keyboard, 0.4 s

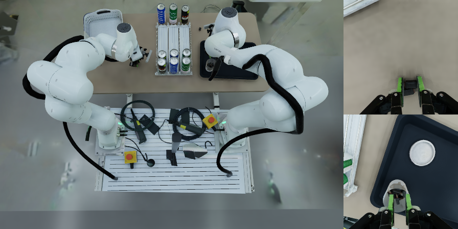R 248 1033 633, -1 100 0, 95 1 32, 19. L -230 1137 636, 0 100 0, -28 0 -96, 28. Camera 1151, 0 97 24, 100 0 0

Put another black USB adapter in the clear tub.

R> a11 f11 w54 e7 z8 L> d7 r42 x28
